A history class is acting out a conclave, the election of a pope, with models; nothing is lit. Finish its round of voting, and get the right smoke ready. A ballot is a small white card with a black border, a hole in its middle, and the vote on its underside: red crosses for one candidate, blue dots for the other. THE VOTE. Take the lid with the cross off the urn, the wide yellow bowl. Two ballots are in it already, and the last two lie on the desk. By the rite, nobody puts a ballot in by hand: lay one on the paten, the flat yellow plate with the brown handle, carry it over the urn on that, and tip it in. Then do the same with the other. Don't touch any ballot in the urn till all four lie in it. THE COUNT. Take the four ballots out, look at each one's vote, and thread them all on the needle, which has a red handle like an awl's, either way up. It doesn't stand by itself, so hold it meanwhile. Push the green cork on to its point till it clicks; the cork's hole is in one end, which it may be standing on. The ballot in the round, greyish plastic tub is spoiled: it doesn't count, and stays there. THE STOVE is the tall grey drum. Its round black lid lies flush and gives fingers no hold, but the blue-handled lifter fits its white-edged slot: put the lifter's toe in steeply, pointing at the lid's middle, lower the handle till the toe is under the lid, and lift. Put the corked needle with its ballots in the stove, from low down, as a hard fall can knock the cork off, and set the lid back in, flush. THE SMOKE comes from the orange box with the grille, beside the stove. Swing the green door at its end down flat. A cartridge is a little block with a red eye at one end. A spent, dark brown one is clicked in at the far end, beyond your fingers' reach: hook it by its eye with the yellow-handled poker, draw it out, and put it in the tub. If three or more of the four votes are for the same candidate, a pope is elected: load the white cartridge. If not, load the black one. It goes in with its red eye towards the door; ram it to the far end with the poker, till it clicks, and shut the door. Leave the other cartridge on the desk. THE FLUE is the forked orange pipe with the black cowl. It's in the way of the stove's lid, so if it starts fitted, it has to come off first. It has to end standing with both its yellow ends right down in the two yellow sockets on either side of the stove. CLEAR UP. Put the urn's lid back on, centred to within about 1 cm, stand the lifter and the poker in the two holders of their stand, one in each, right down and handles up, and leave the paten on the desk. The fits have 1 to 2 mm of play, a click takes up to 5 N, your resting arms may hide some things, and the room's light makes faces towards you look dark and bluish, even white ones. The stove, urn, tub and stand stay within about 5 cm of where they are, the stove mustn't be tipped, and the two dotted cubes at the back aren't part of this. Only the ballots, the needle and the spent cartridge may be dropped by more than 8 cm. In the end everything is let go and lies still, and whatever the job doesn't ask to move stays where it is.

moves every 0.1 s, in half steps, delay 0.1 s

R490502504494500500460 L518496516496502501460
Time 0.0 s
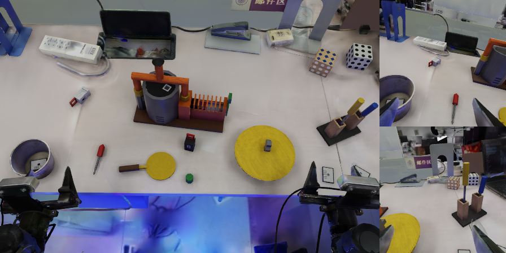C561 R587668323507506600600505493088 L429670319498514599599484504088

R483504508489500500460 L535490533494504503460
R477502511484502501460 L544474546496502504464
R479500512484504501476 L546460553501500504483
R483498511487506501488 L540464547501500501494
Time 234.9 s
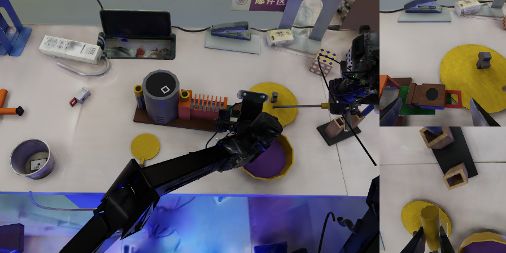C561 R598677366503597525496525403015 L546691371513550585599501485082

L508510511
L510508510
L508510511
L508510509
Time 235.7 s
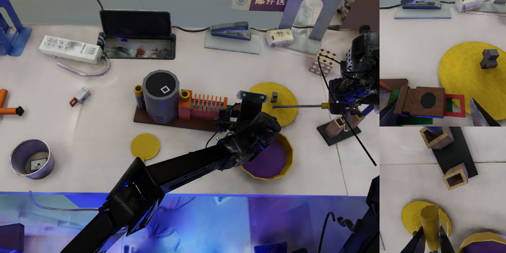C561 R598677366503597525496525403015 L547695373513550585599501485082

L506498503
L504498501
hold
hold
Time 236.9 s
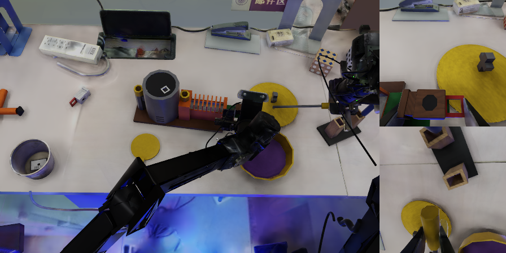C561 R598677366503597525496525403015 L547694374514549586599500484066

hold
hold
hold
L500480497
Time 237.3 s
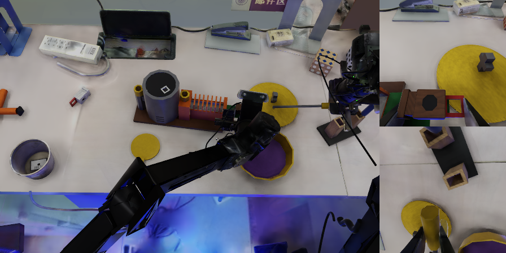C561 R598677366503597525496525403015 L547694374515549586599499484066

L500456497497502503490
L489436486494496500490
L482418476493492493490
L460428472490486487490
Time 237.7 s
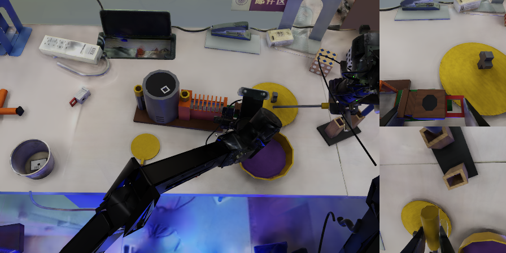C561 R598677366503597525496525403015 L545688371513554583599501484066

L444448471489484486490
L447470476489486488490
L441480482489486488490
L434480480488484487490
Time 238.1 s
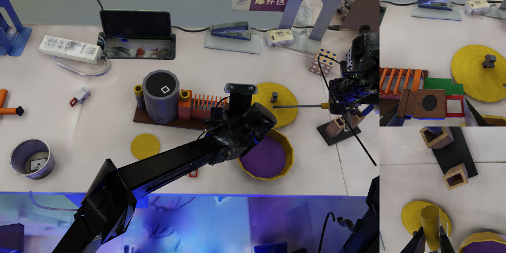C561 R598677366503597525496525403015 L535682365510560579599494492066

L434478483489484486490
L434478483489484486490
L431484483489486486490
L435488485489486488490
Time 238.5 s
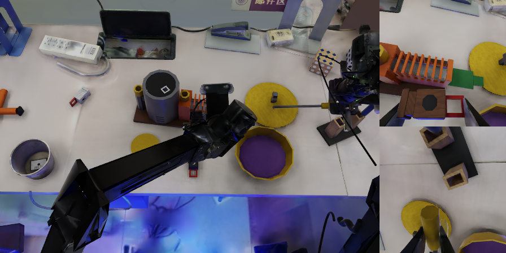C561 R598677366503597525496525403015 L522680361507567574599487502066

L434488486489486488490
L430490484489486488490
L432490487490488490490
L432490487490486490490
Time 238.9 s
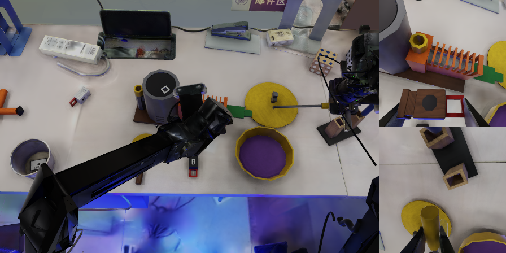C561 R598677366503597525496525403015 L509679357506572569598482511066

L431492486489486488490
L434494486490488490490
L432494487490488490490
L431496486490488490490
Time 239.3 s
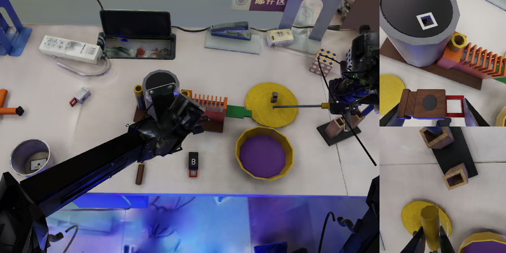C561 R598677366503597525496525403015 L496678354505577563595478520066

L434496489489488491490
L432496490489488491490
L431498489489488491490
L432500487489488491490
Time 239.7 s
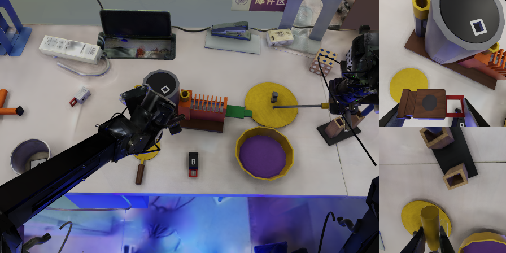C561 R598677366503597525496525403015 L482678351505582557592475529066

L434500489490488490490
L430500487489488491490
L434498489490488493490
L434500489490490493490
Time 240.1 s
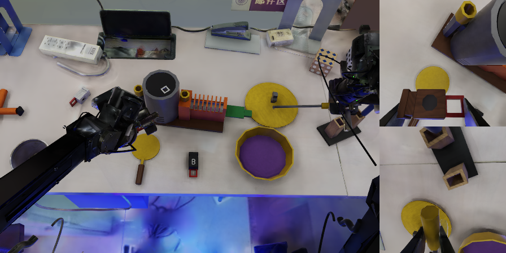C561 R598677366503597525496525403015 L468679348505586551588472539066

L430502487489492491490
L431502489489492494490
L434502489489492494490
L432504487487492493490
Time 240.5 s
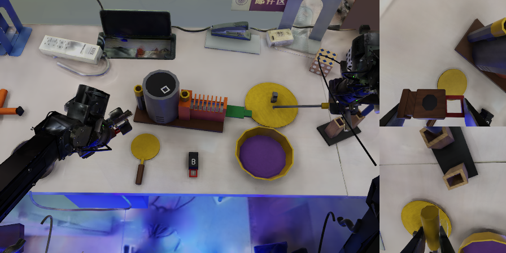C561 R598677366503597525496525403015 L456679345507589544583470547066

L432504487489492494490
L432504487489492494490
L431504486489492491490
L432502487490492493490
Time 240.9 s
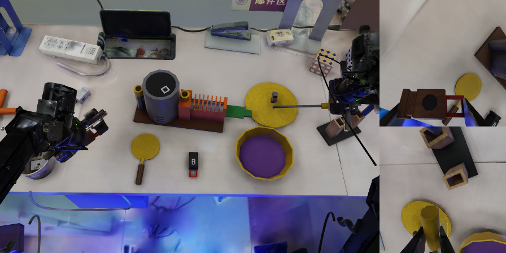C561 R598677366503597525496525403015 L442680343509592537577470556066

L434502489489494494490
L432504487489494494490
L432504490489494494490
L434504489487494493490
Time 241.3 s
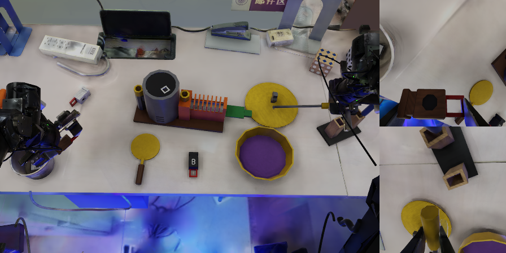C561 R598676366503597525496525403015 L428681340511595531572471563066

L432504490489492491490
L434504489490492493490
L435506490489494494490
L439504492490496493490
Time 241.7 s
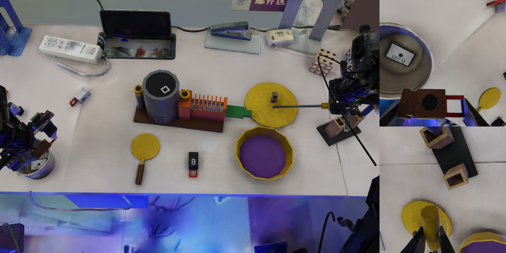C561 R598676366503597525496525403015 L416682337514596525566473570066

L445504492490496493490
L470502495493498496490
L482512498
L486520500497500497490
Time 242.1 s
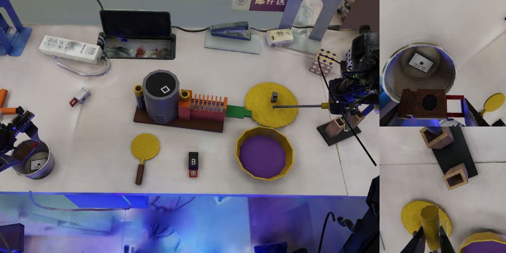C561 R598676366503597525496525403015 L408683336516597521564474573066

L482522501
L489514503
L494512506
L497516506
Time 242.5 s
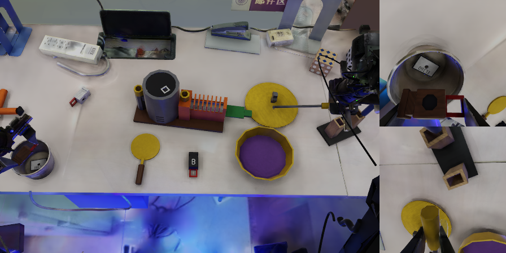C561 R598676366503597525496525403015 L406686335517597520563474573066

L497518506
L499518504
L497516506
L497514506
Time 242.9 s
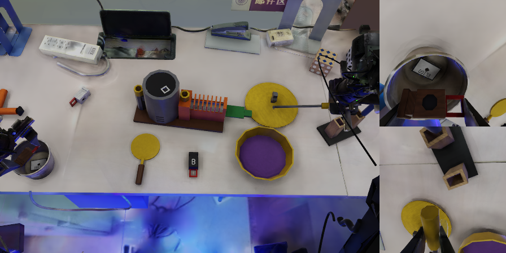C561 R598676366503597525496525403015 L406689335517597519563474573066

L497510506
L499504504
L499502504
L499502504
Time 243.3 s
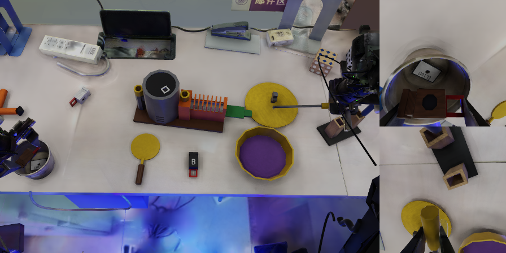C561 R598676366503597525496525403015 L406691335517597520563474573066

L499502504
L499502504
hold
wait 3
L500498503500500500514
